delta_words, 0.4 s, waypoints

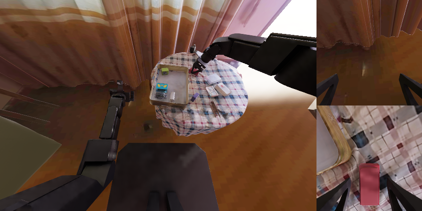R 244 392 501, -28 94 18, 56 0 83, 58. L -237 500 398, -8 51 86, 99 14 1, 99. Base. Camera 418, 0 87 50, 100 0 0

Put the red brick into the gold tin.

R right 1 down 2 tipaway 0 close 1 L right 0 tipaway 0
